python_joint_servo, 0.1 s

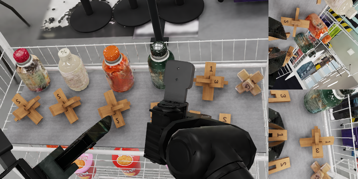R joints -27 -19 39 -82 -72 36 -59, 583 -139 18, 62 -12 -77, -18 -98 1, 24. L joints -31 44 -86 -103 99 -37 13, 508 36 109, 84 -48 -23, -14 -61 78, 27. Camera 151 -202 733, 56 24 -79, 14 -97 -19
right.servo_j([-0.471, -0.326, 0.684, -1.431, -1.253, 0.629, -1.031])
right.gripper.move(0.024)
left.servo_j([-0.534, 0.764, -1.494, -1.803, 1.720, -0.646, 0.228])
left.gripper.move(0.027)

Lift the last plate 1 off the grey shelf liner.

right.servo_j([-0.463, -0.341, 0.644, -1.528, -1.309, 0.650, -1.088])
right.gripper.move(0.000)
left.servo_j([-0.440, 0.672, -1.495, -1.741, 1.674, -0.796, 0.157])
left.gripper.move(0.028)
